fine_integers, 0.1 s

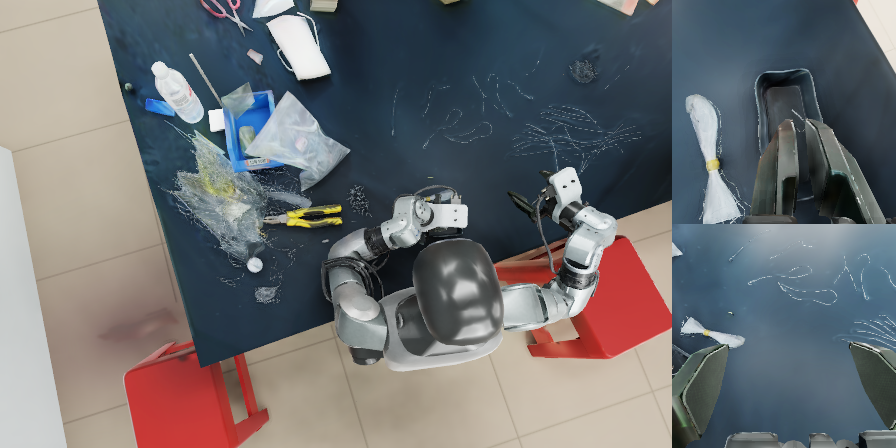R 243 -268 176, 72 35 -60, 41 -91 -3, 82. L 190 -104 62, -15 -62 -77, -98 22 2, 8. Camera 63 186 1041, 16 -3 -99, -12 -99 1
24300,-26825,17632,-25756,-5259,-12796,8180,19020,-10427,6208,15981,-19768,5527,779

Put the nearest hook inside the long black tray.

24303,-26841,17641,-25763,-5257,-12804,8180,19140,-11488,4823,16146,-20523,5016,0
